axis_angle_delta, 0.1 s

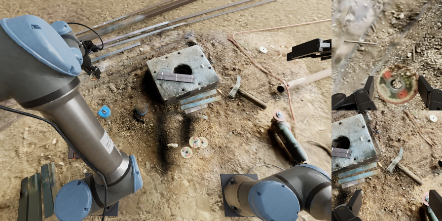R 375 -355 478, 46 1 -89, 3 -100 1, 88. L 610 446 56, -2 -4 -100, -43 -90 4, 60. Camera 76 25 813, 38 0 -92, 1 -100 0

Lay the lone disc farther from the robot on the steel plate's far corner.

left position: 0.9 -3.1 5.2; gripper: 5.0
